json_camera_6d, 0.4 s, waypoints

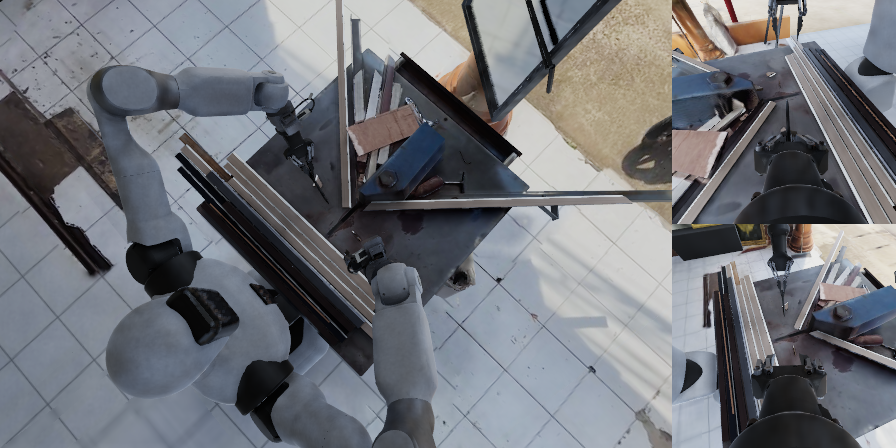R 58 62 1082, -22 -24 95, 89 -45 10, 59. L -77 -151 1202, 31 65 69, -85 51 -10, 9. Camera 1219, 0 -20 -98
{"right": {"position": [0.058, 0.062, 1.082], "rotation": [-0.398, -0.863, -0.310, 0.890, -0.445, 0.095], "gripper": 0.059}, "left": {"position": [-0.077, -0.151, 1.202], "rotation": [0.422, 0.562, -0.712, -0.854, 0.511, -0.103], "gripper": 0.009}}

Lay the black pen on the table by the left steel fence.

{"right": {"position": [0.058, 0.063, 1.083], "rotation": [-0.399, -0.864, -0.308, 0.891, -0.445, 0.094], "gripper": 0.060}, "left": {"position": [-0.134, -0.245, 1.238], "rotation": [0.455, 0.540, -0.708, -0.824, 0.557, -0.105], "gripper": 0.000}}
